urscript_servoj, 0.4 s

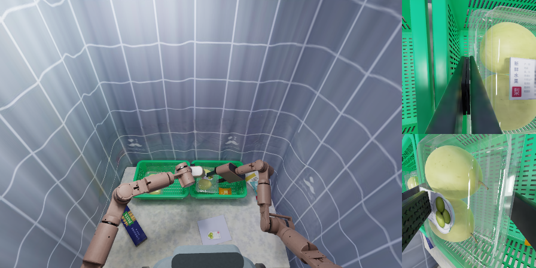R joints -47 95 102 -61 31 92 7, 619 -98 108, 23 66 -71, -7 -72 -69, 82. L joints -5 102 28 -52 -95 48 -66, 632 9 113, 41 -22 -89, -8 -97 21, 0. Camera -84 30 1229, 69 -4 -72, -3 -100 3
servoj([-0.8231, 1.6640, 1.7854, -1.0713, 0.5450, 1.6069, 0.1187]) # right
rq_move(0) # right
servoj([-0.0915, 1.7743, 0.4846, -0.9049, -1.6562, 0.8385, -1.1462]) # left
rq_move(255) # left

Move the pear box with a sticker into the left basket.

servoj([-0.8010, 1.6578, 1.7656, -1.1037, 0.5750, 1.6401, 0.1639]) # right
rq_move(1) # right
servoj([-0.1244, 1.7749, 0.4451, -0.8965, -1.6962, 0.8814, -1.1036]) # left
